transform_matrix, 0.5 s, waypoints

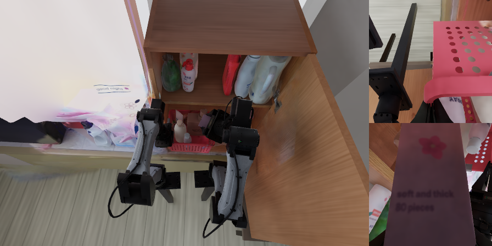R 137 -78 329, 60 41 -69, -79 46 -41, 47. L 139 67 145, -3 -31 -95, 99 -10 0, 4. Camera -196 11 972, 46 -1 -89, -5 -100 -1
right matrix: -0.147 -0.788 0.598 0.137 -0.790 0.458 0.408 -0.078 -0.595 -0.413 -0.689 0.329; gripper: 0.047
left matrix: 0.098 0.995 -0.029 0.139 0.946 -0.103 -0.306 0.067 -0.307 0.003 -0.952 0.145; gripper: 0.004

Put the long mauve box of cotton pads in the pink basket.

right matrix: -0.190 -0.843 0.503 0.142 -0.721 0.467 0.511 -0.062 -0.666 -0.266 -0.697 0.323; gripper: 0.037
left matrix: 0.099 0.995 -0.028 0.139 0.946 -0.103 -0.306 0.067 -0.308 0.003 -0.952 0.145; gripper: 0.000
